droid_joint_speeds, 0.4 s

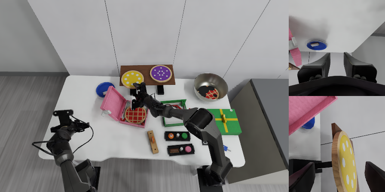R joints 44 124 -74 16 -30 -84, 444 85 168, 77 58 -25, 36 -8 93, 66. L joints 34 46 -26 -29 37 43, 219 374 209, 66 14 -74, -15 99 5, 25. Camera -131 37 982, 54 -1 -84, -1 -100 0

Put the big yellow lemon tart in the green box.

[-0.06, 0.12, -0.20, -0.13, 0.09, 0.01, 0.34, 0.00, 0.00, 0.00, 0.00, 0.00, 0.00, 0.75]
